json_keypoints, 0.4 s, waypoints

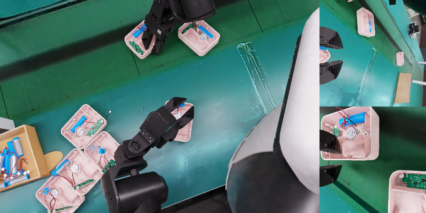R 460 -156 19, 5 34 -94, -99 17 1, 22. L 233 -44 156, -15 -84 -53, -98 18 0, 23. Camera 207 125 943, 11 -15 -98, -80 -60 0
{"right": {"points": [453.4, -197.5, 131.1, 480.2, -159.7, 18.5, 438.8, -152.6, 18.8]}, "left": {"points": [250.6, 56.2, 219.0, 211.5, -40.4, 155.7, 253.9, -48.0, 155.7]}}

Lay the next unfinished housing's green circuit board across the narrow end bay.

{"right": {"points": [452.1, -201.8, 152.3, 479.6, -164.0, 39.6, 436.9, -156.8, 40.0]}, "left": {"points": [250.6, 56.1, 218.7, 211.3, -40.4, 155.5, 254.1, -48.0, 155.4]}}
